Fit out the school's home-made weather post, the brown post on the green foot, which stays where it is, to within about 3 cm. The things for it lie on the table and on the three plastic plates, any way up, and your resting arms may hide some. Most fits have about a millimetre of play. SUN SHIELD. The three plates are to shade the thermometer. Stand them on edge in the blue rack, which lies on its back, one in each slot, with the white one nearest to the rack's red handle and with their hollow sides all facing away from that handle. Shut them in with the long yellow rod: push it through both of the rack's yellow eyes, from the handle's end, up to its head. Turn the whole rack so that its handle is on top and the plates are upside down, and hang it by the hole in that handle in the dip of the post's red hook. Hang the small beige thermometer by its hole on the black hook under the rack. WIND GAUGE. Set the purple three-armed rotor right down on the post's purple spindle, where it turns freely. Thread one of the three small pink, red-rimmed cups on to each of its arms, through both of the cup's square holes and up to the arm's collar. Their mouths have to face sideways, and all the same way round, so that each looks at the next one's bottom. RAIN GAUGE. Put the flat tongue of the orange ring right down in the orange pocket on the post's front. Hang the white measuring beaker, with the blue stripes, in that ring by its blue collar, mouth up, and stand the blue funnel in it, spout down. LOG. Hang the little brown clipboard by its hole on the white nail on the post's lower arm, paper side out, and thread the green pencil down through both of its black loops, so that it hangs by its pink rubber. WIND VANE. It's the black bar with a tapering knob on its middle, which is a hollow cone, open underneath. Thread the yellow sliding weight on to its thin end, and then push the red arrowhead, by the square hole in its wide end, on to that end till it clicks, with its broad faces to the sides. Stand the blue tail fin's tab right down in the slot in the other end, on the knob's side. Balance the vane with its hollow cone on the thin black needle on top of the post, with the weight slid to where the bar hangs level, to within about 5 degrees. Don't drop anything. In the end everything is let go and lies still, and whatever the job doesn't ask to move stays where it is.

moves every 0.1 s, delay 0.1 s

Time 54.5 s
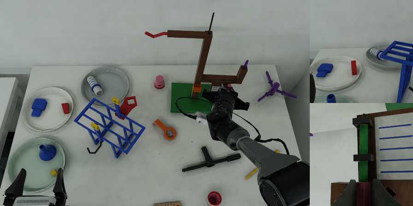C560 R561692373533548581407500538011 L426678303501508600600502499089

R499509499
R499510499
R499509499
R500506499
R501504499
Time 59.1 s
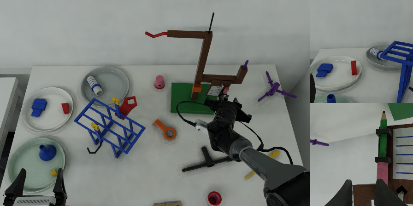C560 R564693364537552577412492548019 L426678303501508600600502499089

R538517505500515515511
R532516506500513512507
R533517508499509507512
R535517510499506504512
R539517512499504502506
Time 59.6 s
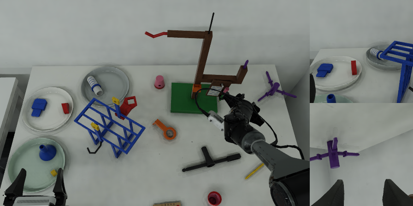C560 R579698365544557569425480563037 L426678303501508600600502499089

R528512510
R528510511498501496509
R531510511497501492509
R539511512496501488506
R539511511495502484500
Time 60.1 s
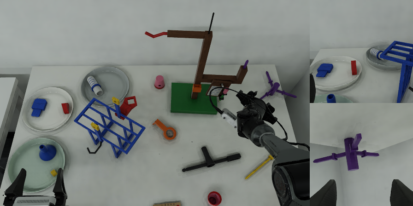C560 R592703368549557566427486567048 L426678303501508600600502499089

R537508510495503481500
R527505510496504482500
R519502510498505484500
R516499507501508488500
R515498505503510492500
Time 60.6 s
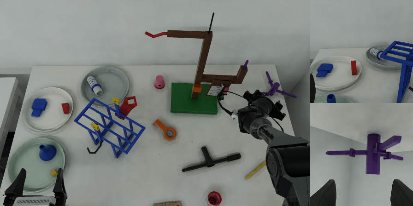C560 R603708372562550561428506569048 L426678303501508600600502499089

R513497503505510494500
R513496502506510496500
R511496501506510497500
R510495501505510497500
R510495501505510497500
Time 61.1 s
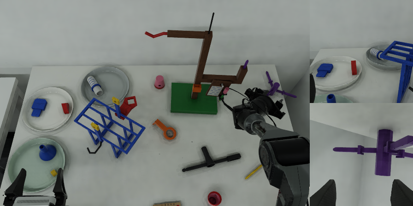C560 R607709374571543556436508576048 L426678303501508600600502499089

R510495501506510497500
R509495501506510498500
R508495502506510498500
R506495505505509499500
R504495508503508499500
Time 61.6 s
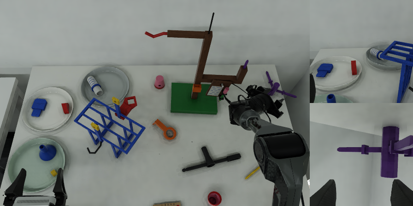C560 R609710376577539550444505583048 L426678303501508600600502499089

R503497511501504502500
R502498512499501504500
R502498511498499505500
R503498509498499505500
R502496507499498504500
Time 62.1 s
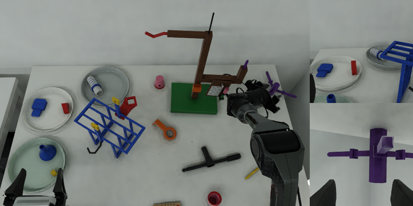C560 R609711381577543547447502585048 L426678303501508600600502499089

R500494506499497503500
R497492506499497503500
R496489506500496504500
R497488506501497504500
R499487505502498503500
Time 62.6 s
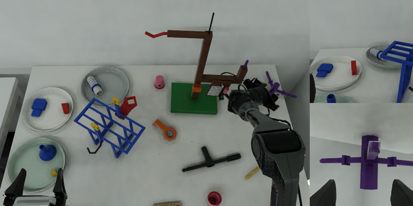C560 R607712382573549547444503583048 L426678303501508600600502499089

R501487504503499501500
R502487503503499501500
R502487503503499501500
R502487503503499500500
R503487502
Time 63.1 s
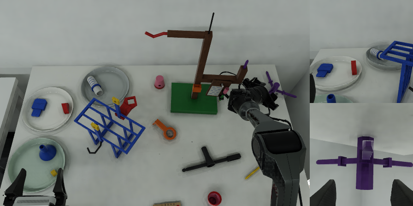C560 R606712383572550548443503582048 L426678303501508600600502499089

R502490502
R501494501
R500497501
hold
hold
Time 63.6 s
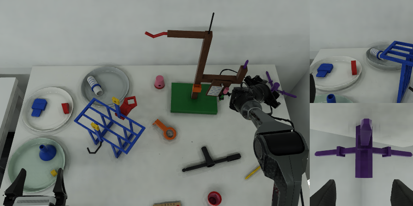C560 R607709384572549550443501582048 L426678303501508600600502499089

hold
hold
R506511504498500500495
R510519507497499500495
R510519507497499500500
R511518509497499499493
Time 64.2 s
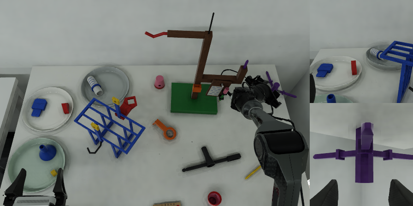C560 R609711385571550549443501582045 L426678303501508600600502499089

R510513510498499499493
R509510510
R509508509
R508507508
R507506508500500500500
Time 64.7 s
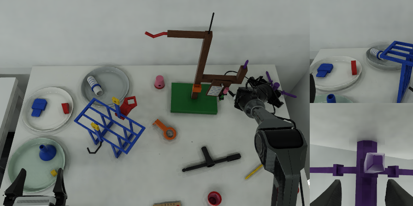C560 R613716387571550549442503582038 L426678303501508600600502499089

R507505508
R505504506
R503500504500500501500
R501496503501500501500
R500496503
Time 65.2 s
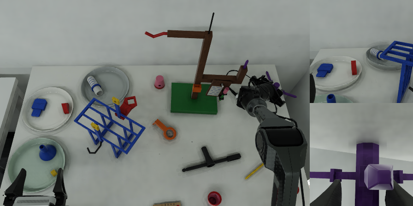C560 R615717389571550549442502582038 L426678303501508600600502499089

R499497502
R499497502
R499497502
R499497502
R499497502
R499498502
R499498501
hold
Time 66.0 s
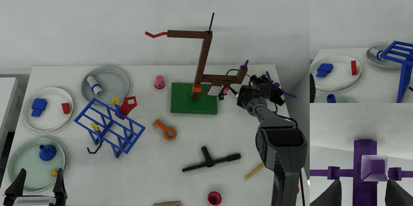C560 R615716390571550549442501582038 L426678303501508600600502499089

hold
hold
hold
R499499501500500500471
R499499501500500500471
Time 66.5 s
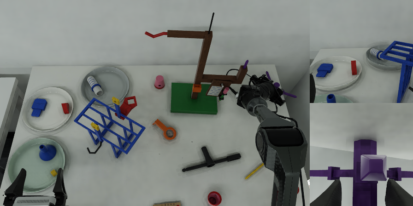C560 R615716390571551549442501582032 L426678303501508600600502499089

R499499501500500500483
R499500500500500500490
R499500500500500500490
R499500500500500500490
R501482498501501500490
R502464496502502500490
R509456494505504496490
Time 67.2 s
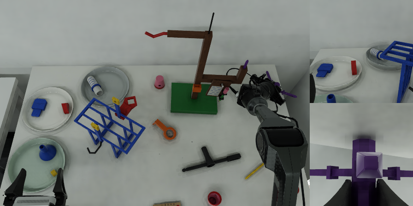C560 R615714390571551549443501582020 L426678303501508600600502499089

R516456492508507492490
R522458491513510494490
R524458492517511497490
R523461493519512503490
R520465493519511508490
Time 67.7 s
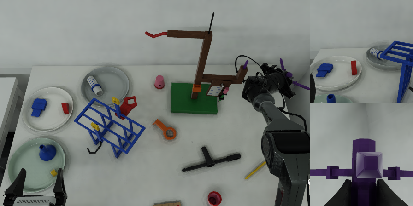C560 R620697388577541549451489586020 L426678303501508600600502499089

R517464491519512510490
R514461488519513511490
R505452486517512513490
R497444484514510514490
R487439483508503514490
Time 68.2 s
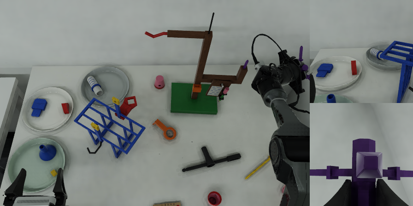C560 R624680384579540546469461587020 L426678303501508600600502499089

R479440484504496513490
R472449487497489507490
R469457492494484502490
R468473496489481495490
R469484499486480490490
